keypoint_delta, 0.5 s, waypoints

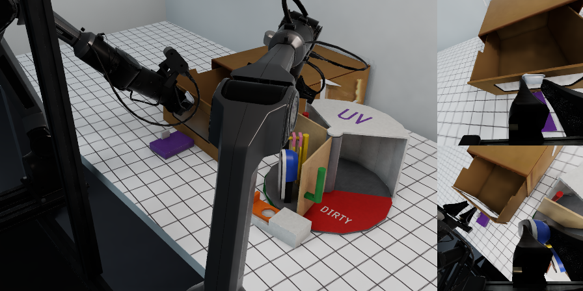R 113 429 855, -10 85 51, 90 29 -31, 34. L -86 502 1011, 52 61 60, 54 31 -78, 32. Camera 626, 0 53 85, 100 0 0

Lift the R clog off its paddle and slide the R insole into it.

R522484472508490509436480522 L500501500482490525517510475
